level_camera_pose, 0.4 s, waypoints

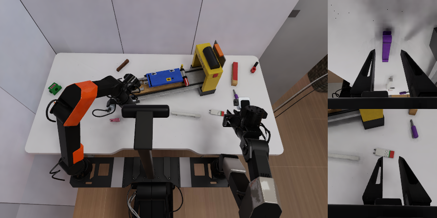R 297 731 366, 1 60 80, 100 0 -1, 24. L -119 867 424, 29 96 0, 5 -1 100, 39. Camera 896, 2 89 46, 100 -2 0
R574683342501560580600500499024 L470717356529596500505499600039

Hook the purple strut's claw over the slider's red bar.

L472721355528596498506500600030
